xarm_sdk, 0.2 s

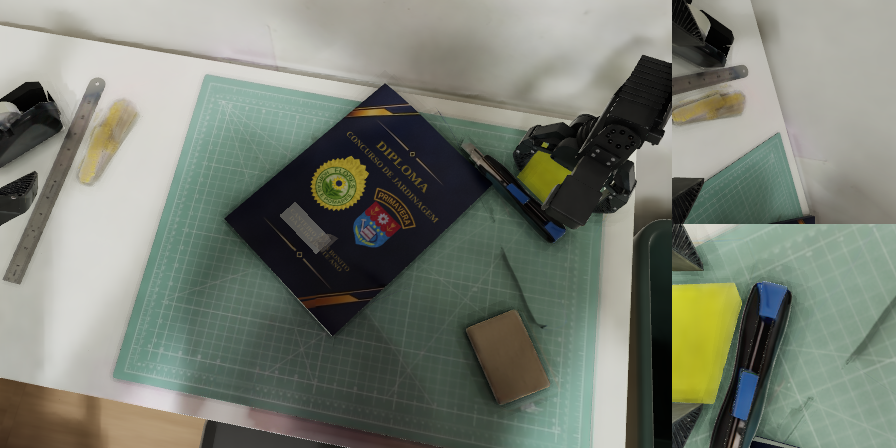R 518 -235 -9, 0 0 -100, 40 91 0, 107. L 375 441 154, 75 -31 -58, -38 -92 0, 108. Camera 157 15 783, 30 6 -95, 18 -98 0
right.set_servo_cartesian([517.6, -234.8, -8.7, 180.0, -0.1, 156.2])
right.set_gripper_position(840)
left.set_servo_cartesian([375.2, 441.3, 154.5, -179.6, -54.3, -23.0])
left.set_gripper_position(850)

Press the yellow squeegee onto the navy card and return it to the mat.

right.set_servo_cartesian([517.7, -234.8, -5.5, 179.9, -0.1, 156.1])
right.set_gripper_position(653)
